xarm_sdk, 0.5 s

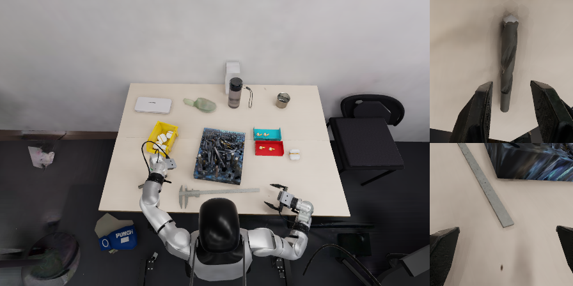R 207 -248 51, 49 80 -35, 87 -44 22, 82. L 323 282 52, -8 20 -98, -92 -39 0, 33. Camera -29 12 1076, 45 -2 -89, -6 -100 -1
right.set_servo_cartesian([207.2, -248.2, 50.6, 148.5, -65.5, 92.2])
right.set_gripper_position(850)
left.set_servo_cartesian([323.2, 282.2, 51.7, 180.0, 12.4, -67.3])
left.set_gripper_position(339)

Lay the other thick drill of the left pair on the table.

right.set_servo_cartesian([207.3, -248.2, 50.7, 148.5, -65.5, 92.3])
left.set_servo_cartesian([326.5, 225.9, 125.9, 181.5, -23.0, -65.4])
left.set_gripper_position(349)
